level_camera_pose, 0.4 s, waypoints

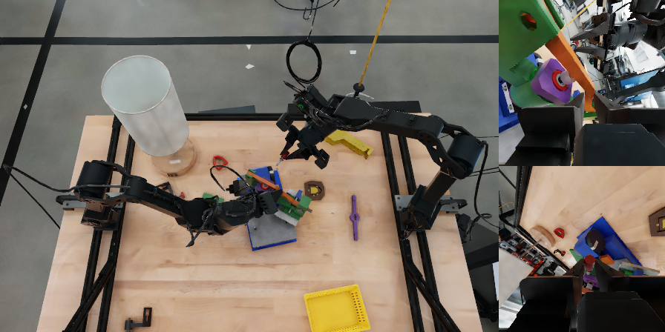R 93 898 427, -60 78 -18, 71 42 -56, 14. L 65 891 309, 81 25 53, 42 -88 -23, 12. Camera 1049, -1 92 40, 100 1 0
R523725357440578482571542444014 L516723327581525553542412477012

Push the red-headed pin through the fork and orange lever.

R510719356436574479574552457000 L516723327581525553543412477000
